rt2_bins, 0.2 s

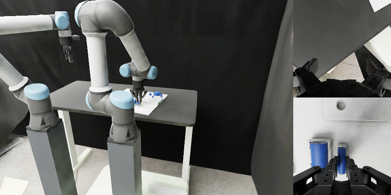R 374 -223 51, 0 0 -100, -17 -98 0, 13. L 330 253 326, 2 1 -100, -67 -74 -3, 85. Camera -807 -576 585, 90 22 -38, 24 -97 -1

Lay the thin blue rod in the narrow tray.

0 128 128 128 128 128 128 255 128 128 128 128 128 128 0
